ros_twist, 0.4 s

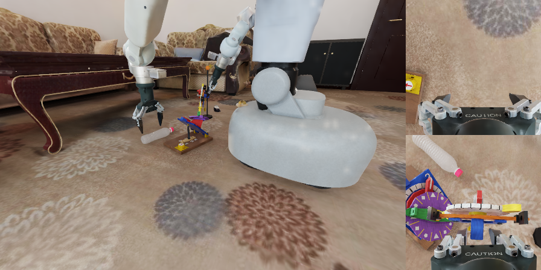R 408 -97 277, 46 -3 -89, 47 -84 27, 39. L 393 394 211, 0 0 -100, -1 100 0, 100. Camera -126 840 474, 47 -78 -41, -86 -52 0

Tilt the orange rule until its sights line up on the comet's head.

right_twist: {linear: {x: -0.086, y: -0.016, z: 0.100}, angular: {x: 0.07, y: -0.12, z: 0.05}}
right_gripper: {position: 0.040}
left_twist: {linear: {x: 0.000, y: 0.000, z: 0.000}, angular: {x: 0.00, y: 0.00, z: 0.00}}
left_gripper: {position: 0.101}
